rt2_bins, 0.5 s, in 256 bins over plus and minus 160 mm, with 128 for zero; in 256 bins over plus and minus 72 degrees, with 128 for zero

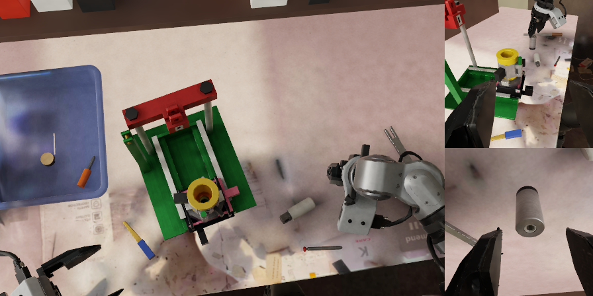R 275 -210 75, 24 -6 -97, 24 97 1, 53. L 145 177 210, 42 -88 -21, -90 -43 0, 60. Camera 107 22 899, 27 -3 -96, -9 -100 0

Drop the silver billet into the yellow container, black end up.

0 128 128 123 128 128 128 82 128 128 128 128 128 128 62
